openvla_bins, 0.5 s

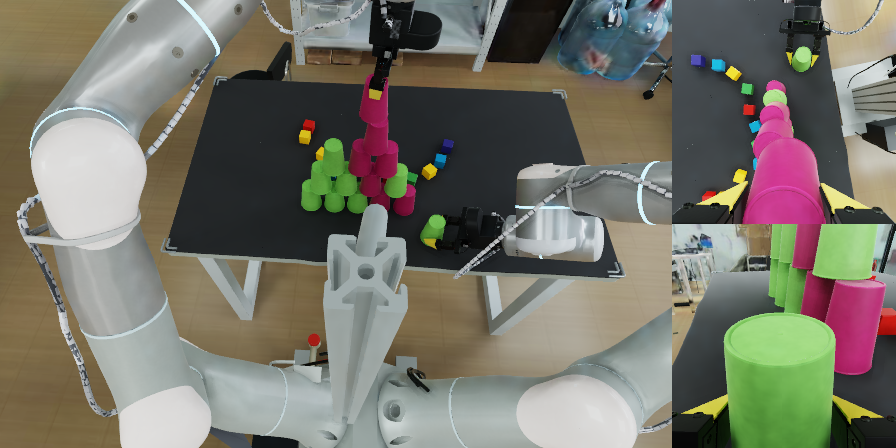R 256 22 1072, -86 -4 50, 31 -82 48, 54. L 79 -263 753, 0 52 85, -24 83 -50, 46. Camera 962, 0 -51 -86

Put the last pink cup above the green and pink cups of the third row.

128 128 128 128 128 128 141 99 136 168 128 128 128 120
